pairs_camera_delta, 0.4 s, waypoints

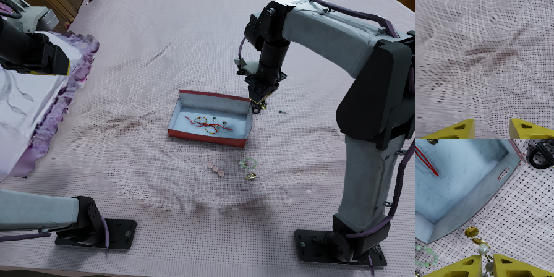R 160 -123 579, 1 53 85, 80 -50 31, 7. L -338 -153 416, 3 12 99, 100 3 -4, 22. Camera 548, -3 -59 -81

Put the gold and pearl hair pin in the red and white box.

R: position x=-52 y=+0 z=+9 rotation rx=-0.4 ry=-5.7 rz=-9.0 grip=-7 | L: position x=+0 y=+0 z=+0 rotation rx=-0.1 ry=+0.0 rz=+0.0 grip=+1
